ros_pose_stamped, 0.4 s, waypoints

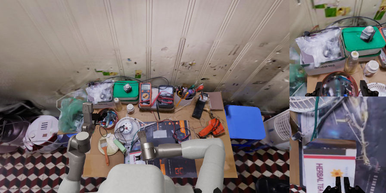R 216 -10 65, -1 17 -98, 8 -98 -17, 6. L 472 223 273, 81 -15 -56, -16 -99 2, 70. Camera 55 -35 1292, 44 -2 -90, -6 -100 -1
right_pose: {position: {x: 0.2161, y: -0.0096, z: 0.0649}, orientation: {x: -0.995, y: -0.040, z: -0.001, w: 0.087}}
right_gripper: {position: 0.0056}
left_pose: {position: {x: 0.4715, y: 0.2232, z: 0.2728}, orientation: {x: 0.881, y: -0.068, z: 0.465, w: 0.048}}
left_gripper: {position: 0.0702}

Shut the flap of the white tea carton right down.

right_pose: {position: {x: 0.2118, y: -0.0294, z: 0.1048}, orientation: {x: -0.995, y: -0.041, z: -0.001, w: 0.094}}
right_gripper: {position: 0.0467}
